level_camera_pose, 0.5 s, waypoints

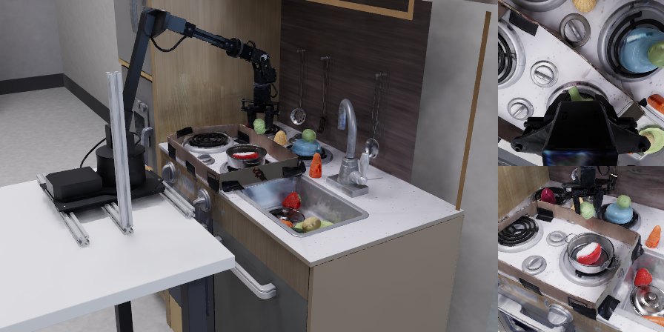R 30 456 1369, 1 100 -1, 93 -1 -37, 32. Camera 558, 0 39 92, 100 0 0
R508614592501600499593499463032

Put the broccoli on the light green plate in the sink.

R522614559501600499598499517000
